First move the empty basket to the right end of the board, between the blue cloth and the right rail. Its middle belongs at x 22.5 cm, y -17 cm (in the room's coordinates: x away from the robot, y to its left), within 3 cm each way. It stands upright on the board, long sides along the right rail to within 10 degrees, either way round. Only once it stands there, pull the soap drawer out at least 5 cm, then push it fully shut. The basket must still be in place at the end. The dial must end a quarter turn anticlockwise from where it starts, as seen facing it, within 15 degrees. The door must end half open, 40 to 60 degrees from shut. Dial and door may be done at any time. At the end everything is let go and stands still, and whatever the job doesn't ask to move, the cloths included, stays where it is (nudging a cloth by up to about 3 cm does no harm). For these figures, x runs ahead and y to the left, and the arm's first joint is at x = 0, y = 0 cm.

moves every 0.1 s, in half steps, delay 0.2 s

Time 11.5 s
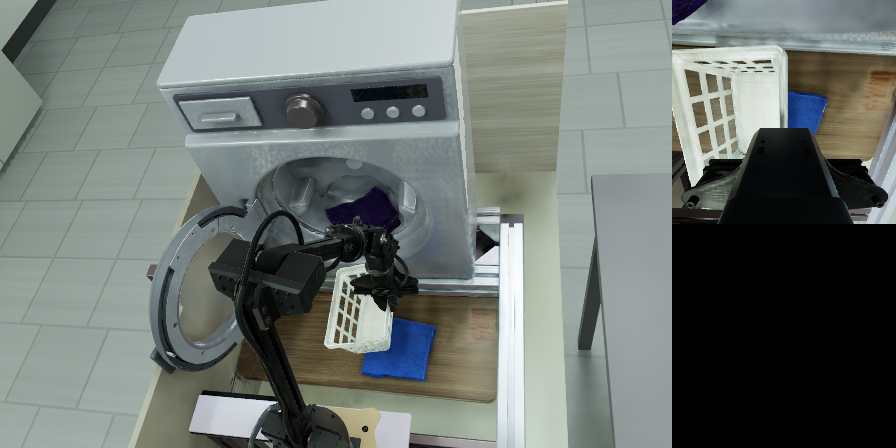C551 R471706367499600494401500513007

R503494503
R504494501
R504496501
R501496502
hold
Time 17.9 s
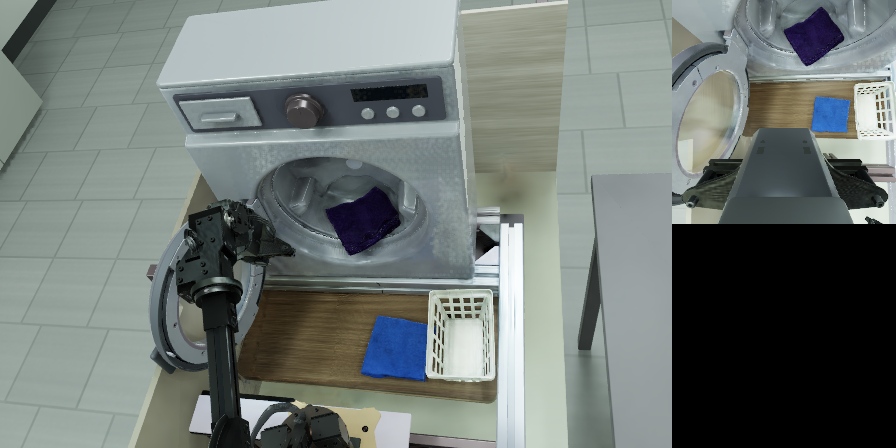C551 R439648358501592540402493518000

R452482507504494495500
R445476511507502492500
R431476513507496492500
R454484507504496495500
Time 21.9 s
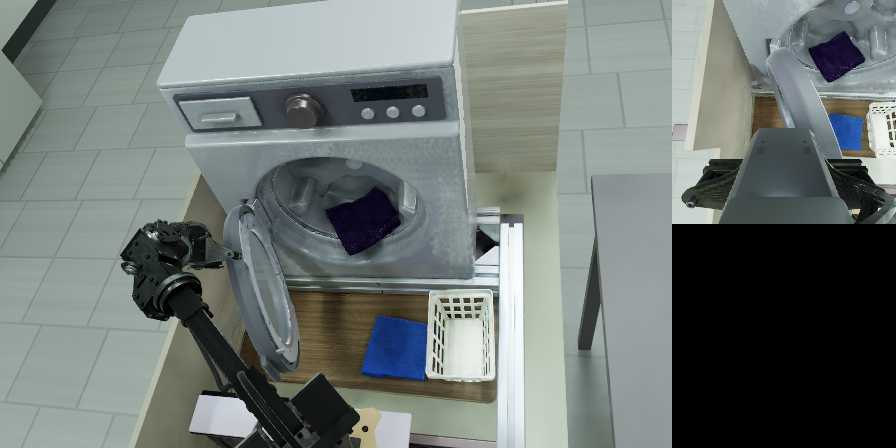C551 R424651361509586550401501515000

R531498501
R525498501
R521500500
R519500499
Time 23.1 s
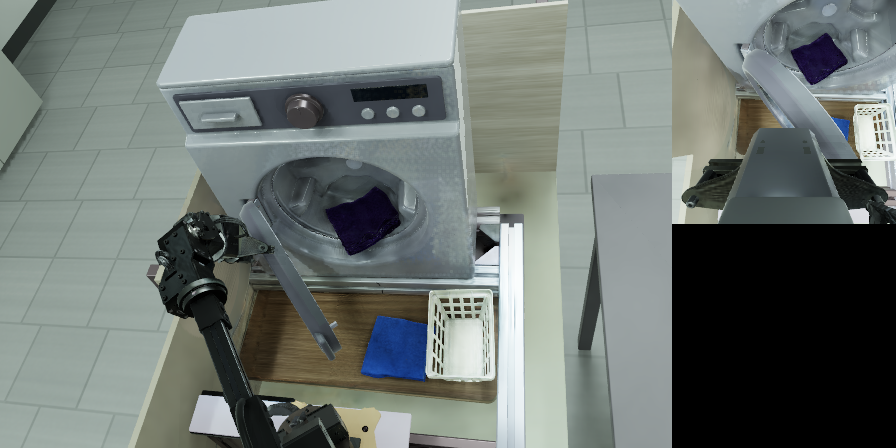C551 R434651362509586550401502516000

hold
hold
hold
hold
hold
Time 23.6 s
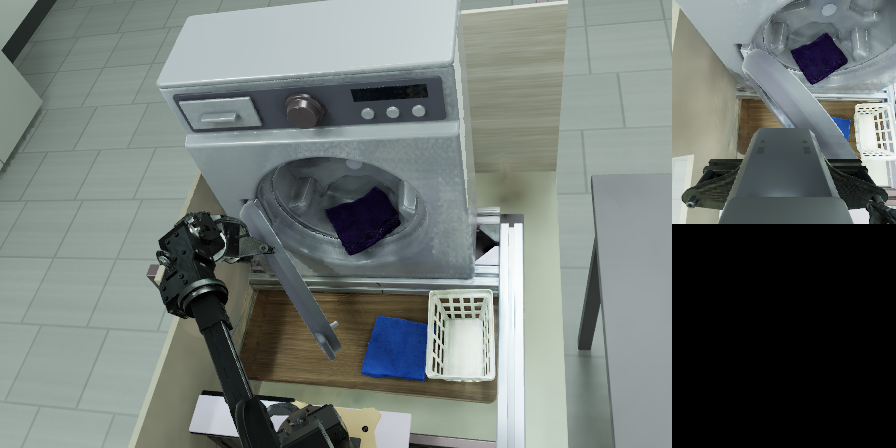C551 R434651362509586550401501516000

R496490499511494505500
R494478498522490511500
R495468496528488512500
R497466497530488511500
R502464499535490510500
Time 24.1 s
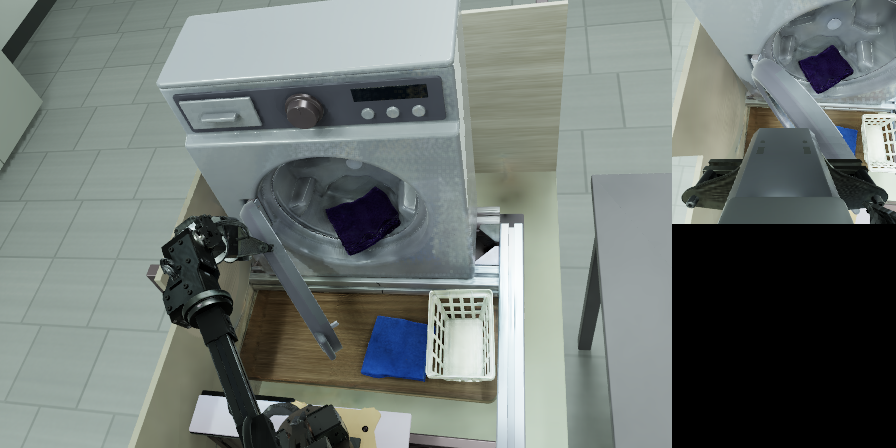C551 R434648362502581559401494511000

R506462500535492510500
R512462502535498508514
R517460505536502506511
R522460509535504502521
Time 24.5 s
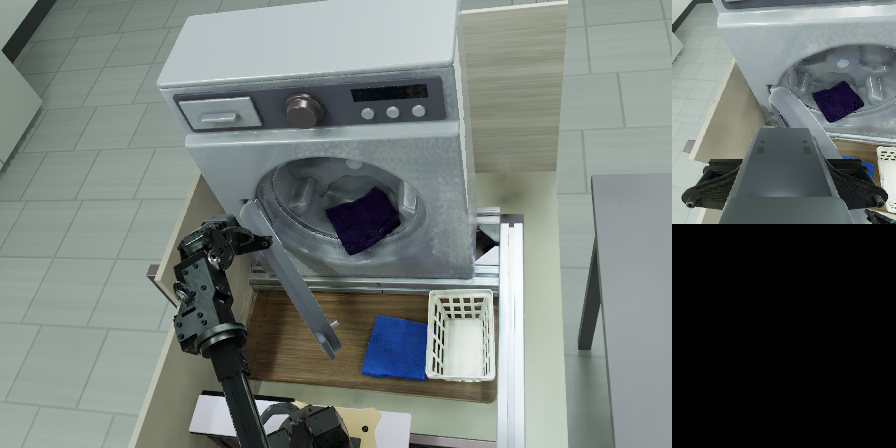C551 R434640362491563577401485501002

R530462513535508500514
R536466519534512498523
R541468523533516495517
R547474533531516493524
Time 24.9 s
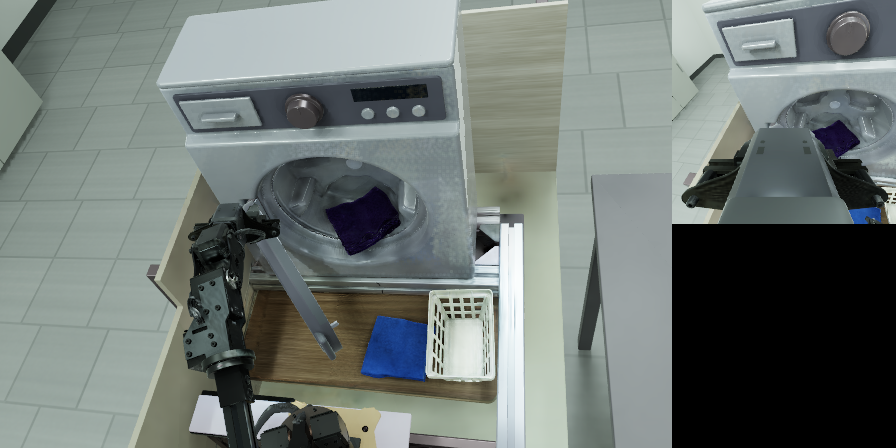C551 R439631364493540591401484500028

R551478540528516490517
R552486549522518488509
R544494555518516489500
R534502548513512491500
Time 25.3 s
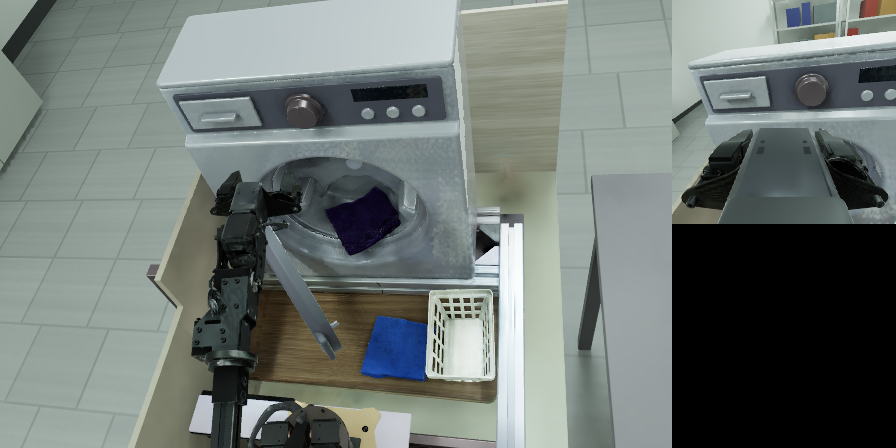C551 R449623371506515599401490507055

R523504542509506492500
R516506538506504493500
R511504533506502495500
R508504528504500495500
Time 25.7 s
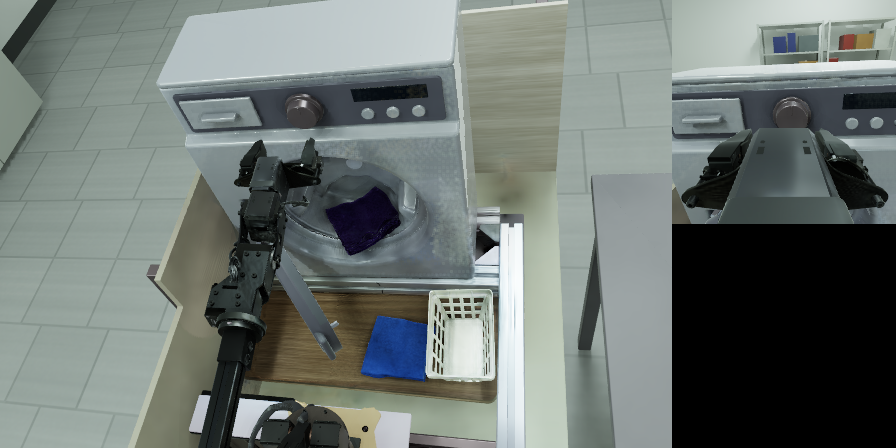C551 R455622380514503599401496514056

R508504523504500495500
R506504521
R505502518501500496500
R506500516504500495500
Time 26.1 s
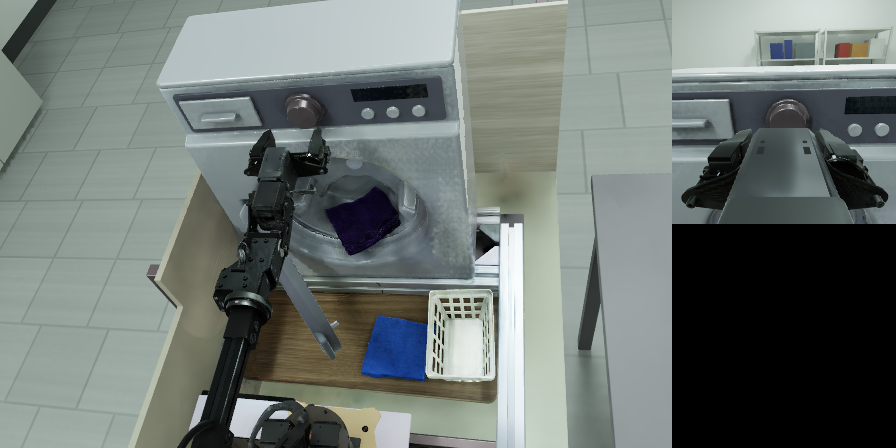C551 R457624385516499599401498516056

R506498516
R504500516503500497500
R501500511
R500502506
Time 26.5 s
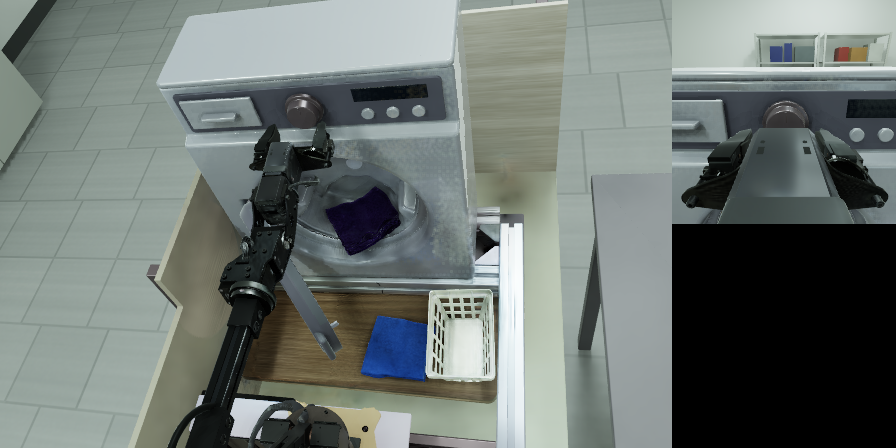C551 R458624387516497599401500516056

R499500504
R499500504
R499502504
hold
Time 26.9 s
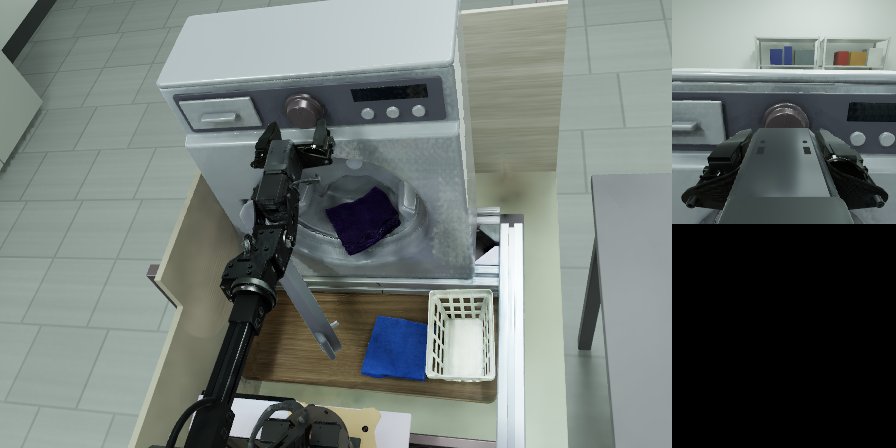C551 R458624388516496599401501516056

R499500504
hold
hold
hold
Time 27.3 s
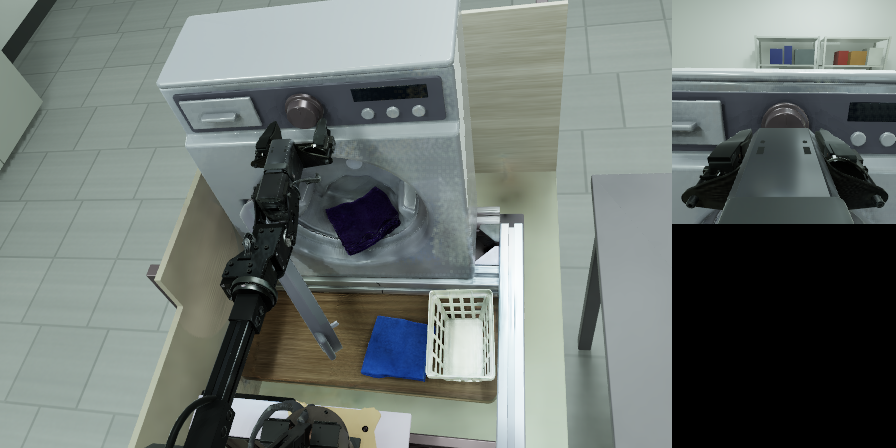C551 R458624388516496599401501516056

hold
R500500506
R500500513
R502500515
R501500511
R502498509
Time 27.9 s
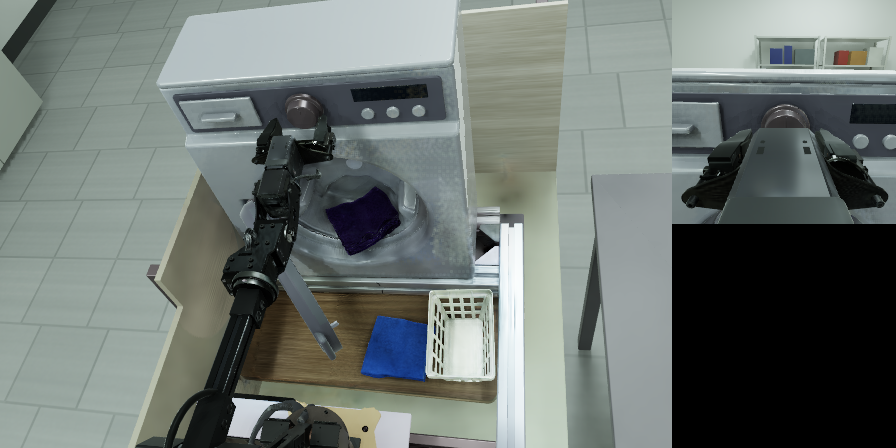C551 R458624390516496599401501516056

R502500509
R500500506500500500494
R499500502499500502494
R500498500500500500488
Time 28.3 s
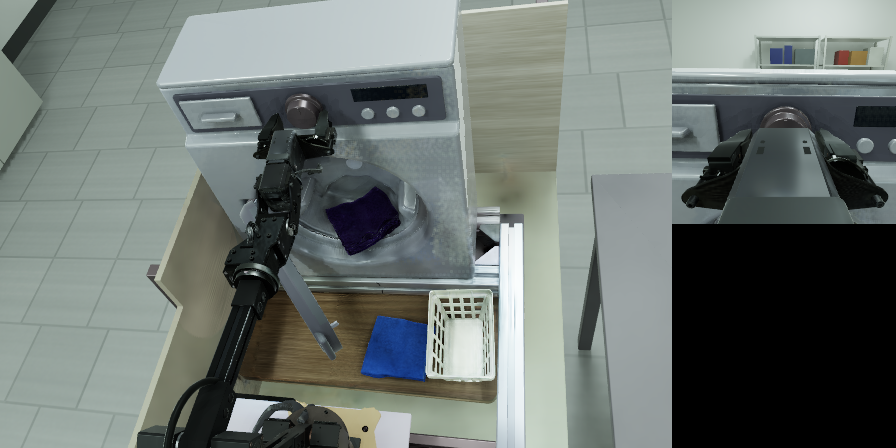C551 R458624392516496599401501516055

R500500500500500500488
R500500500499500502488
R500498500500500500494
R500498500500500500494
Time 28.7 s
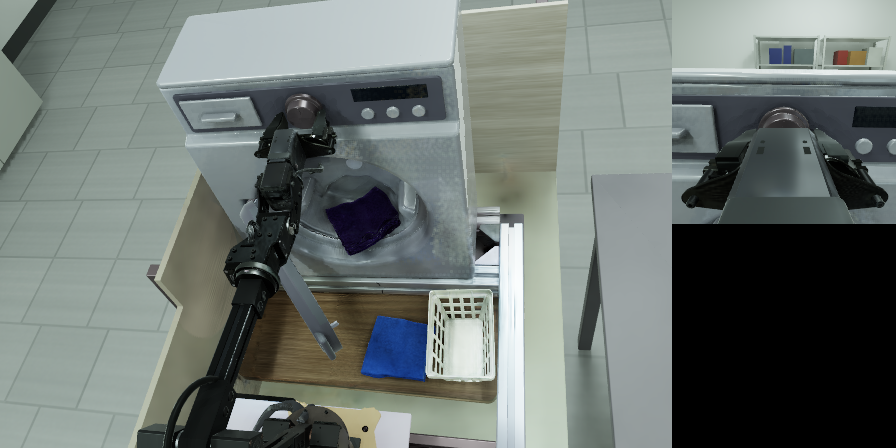C551 R459624392517496599401501517047

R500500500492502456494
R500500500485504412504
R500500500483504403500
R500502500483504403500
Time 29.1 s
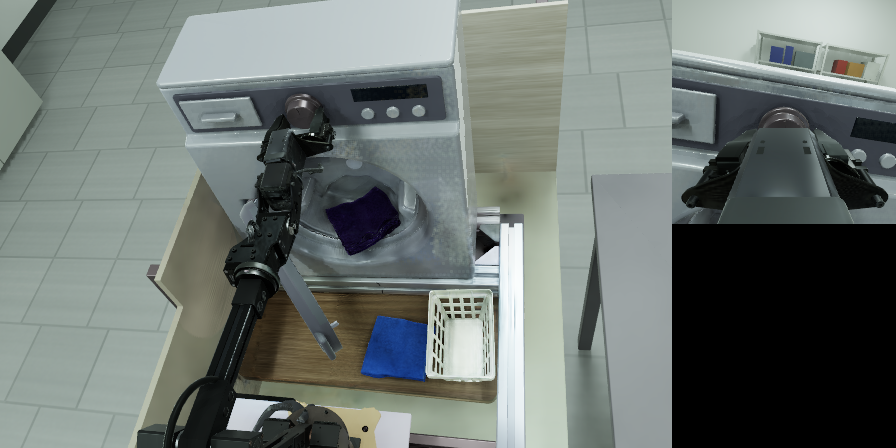C551 R459624392517496598405526517047

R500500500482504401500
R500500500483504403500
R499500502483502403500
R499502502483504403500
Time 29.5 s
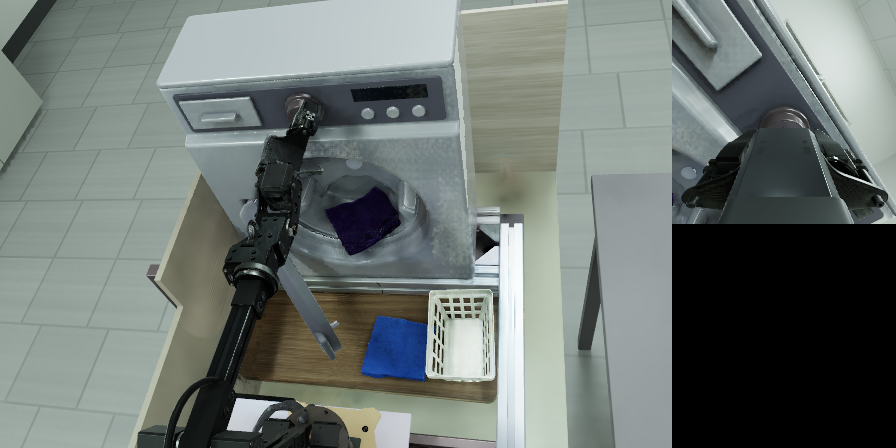C551 R459623392517496598451587512046

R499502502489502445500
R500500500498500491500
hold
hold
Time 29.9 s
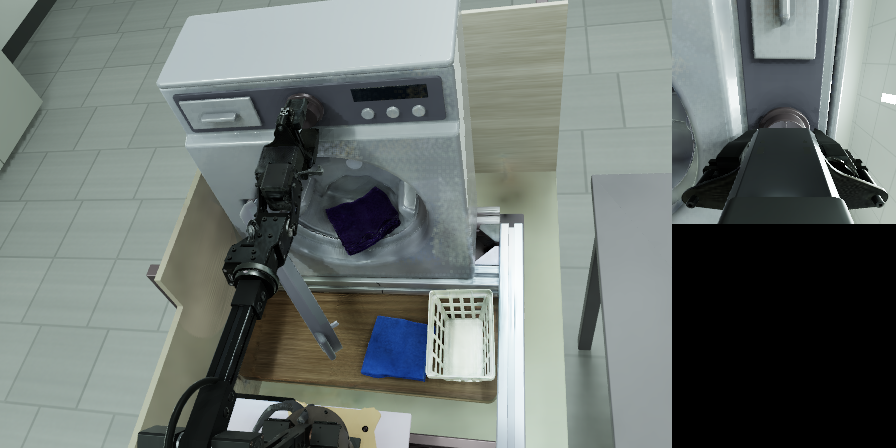C551 R459623392517496598500600504046

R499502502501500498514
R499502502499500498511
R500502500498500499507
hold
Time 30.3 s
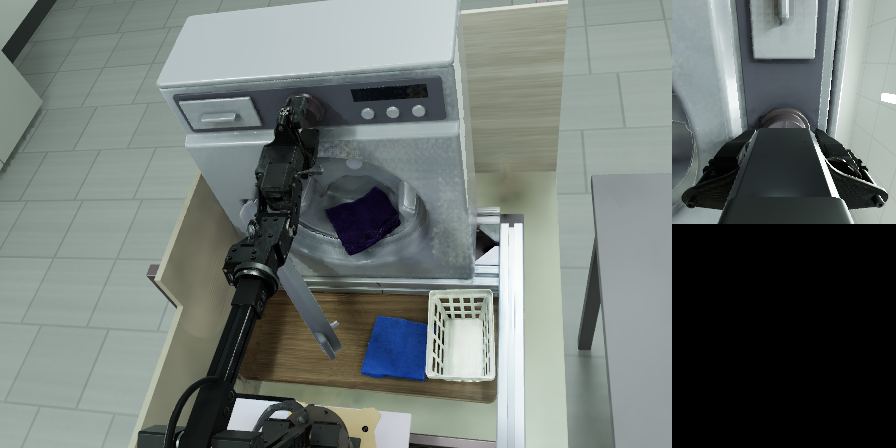C551 R459623392517496598500600504052

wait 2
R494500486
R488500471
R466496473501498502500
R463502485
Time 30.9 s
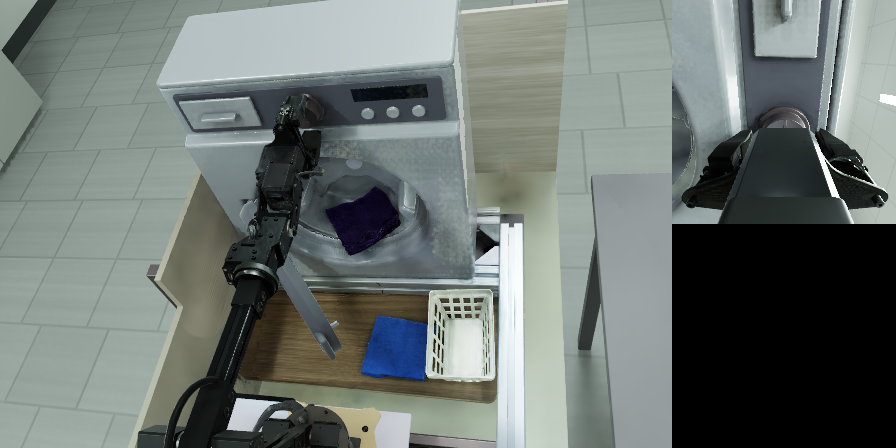C551 R459623391518495598502600505056

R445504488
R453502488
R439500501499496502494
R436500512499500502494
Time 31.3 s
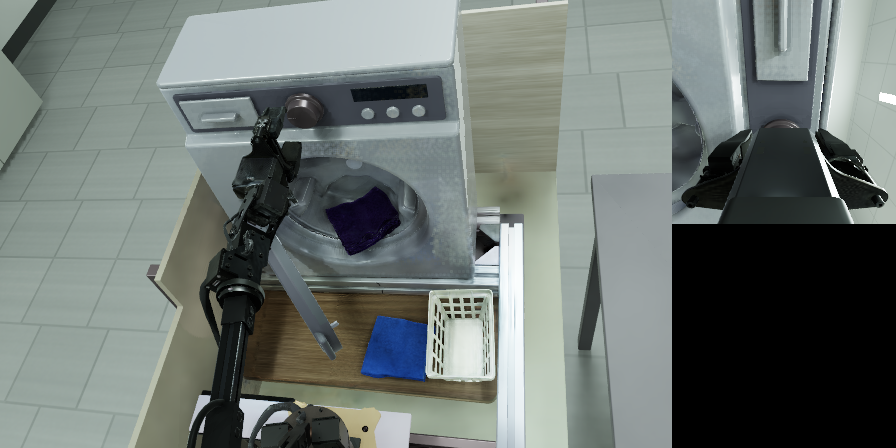C551 R453623388519496598502600504056

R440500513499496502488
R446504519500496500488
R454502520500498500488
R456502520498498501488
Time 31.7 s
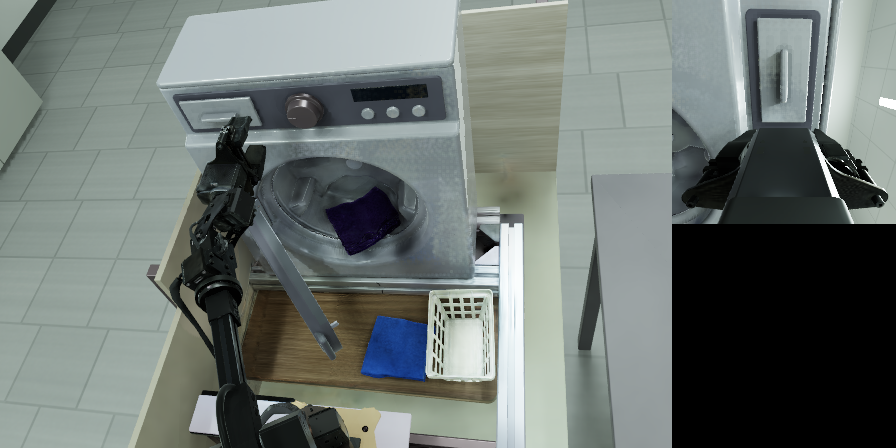C551 R441623389518496598502600504044

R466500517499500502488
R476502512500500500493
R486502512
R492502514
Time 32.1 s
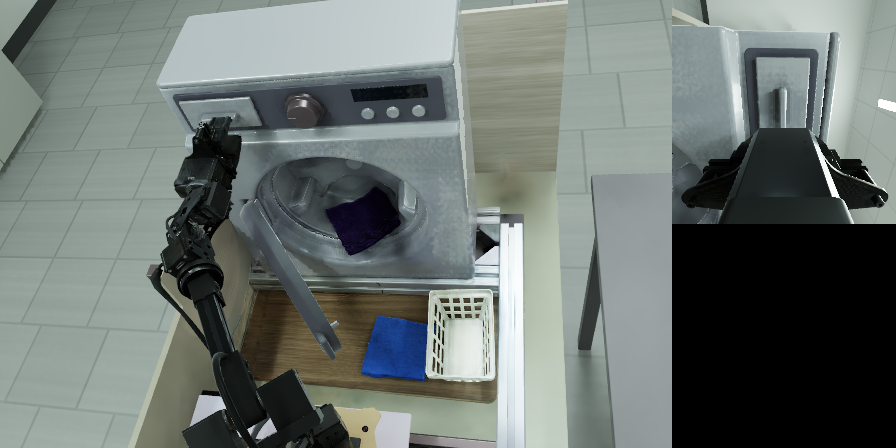C551 R434623392518496598502600504027

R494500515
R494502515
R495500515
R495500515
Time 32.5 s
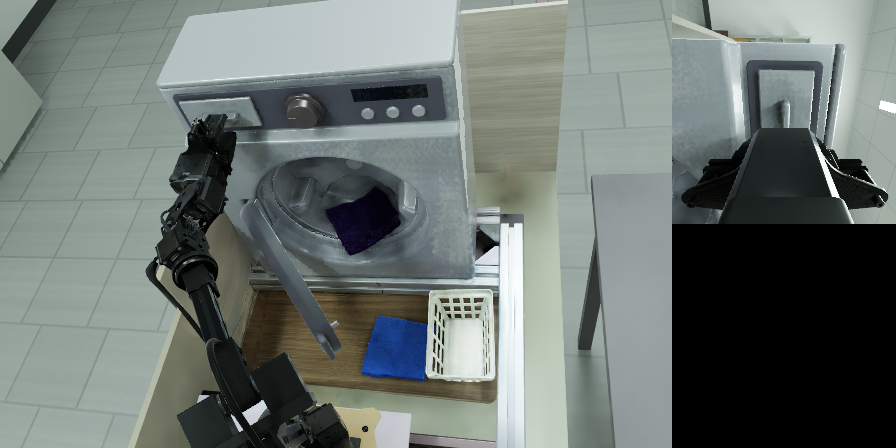C551 R432623395518496598502600503026

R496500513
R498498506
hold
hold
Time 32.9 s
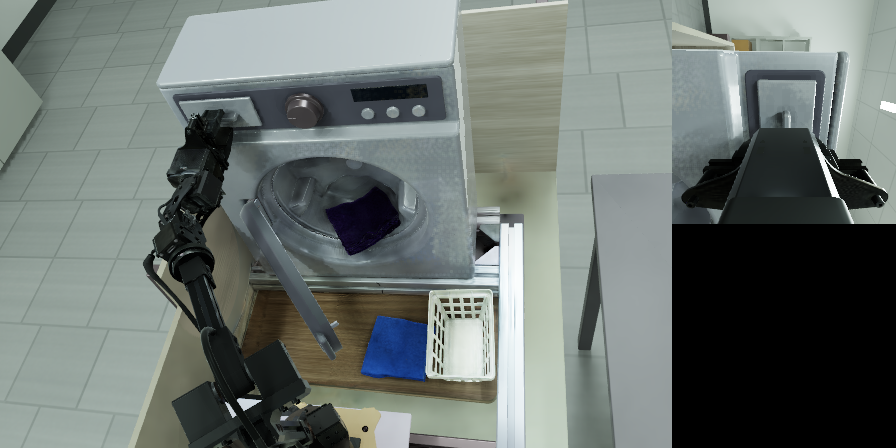C551 R430624397518497598501600503026

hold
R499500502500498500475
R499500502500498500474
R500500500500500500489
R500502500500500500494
